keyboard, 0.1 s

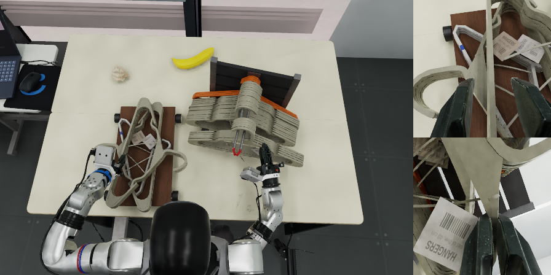R 181 909 339, -15 -16 98, 36 -93 -10, 4. L -284 949 325, 17 57 80, 98 -1 -20, 35. Camera 1102, 0 93 38, 100 0 0

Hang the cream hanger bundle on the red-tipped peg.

R> f3 w10 j1 x4 L> d1 f6 w2 k2
